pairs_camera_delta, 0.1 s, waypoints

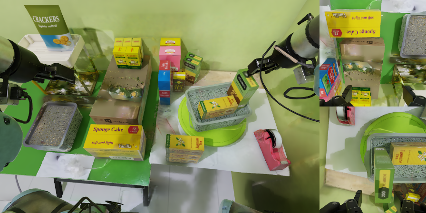R 335 -119 562, -5 16 99, -98 17 -8, 57. L -292 -77 478, 6 9 99, -100 -2 6, 87. Camera 771, -4 -53 -85

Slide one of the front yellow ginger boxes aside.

R: position x=+8 y=-5 z=-16 rotation rx=-0.6 ry=-0.1 rz=-0.7 grip=-1 | L: grip=+1
